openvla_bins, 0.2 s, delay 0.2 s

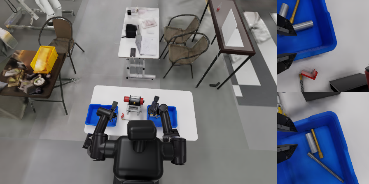R 140 229 1570, 2 43 90, 94 31 -17, 27. L -261 238 1572, -7 18 98, 94 34 1, 39. Camera 1605, 2 -49 -87

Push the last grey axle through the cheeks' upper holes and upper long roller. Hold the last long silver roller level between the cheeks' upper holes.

135 133 131 127 150 170 68 103 121 137 103 109 94 98
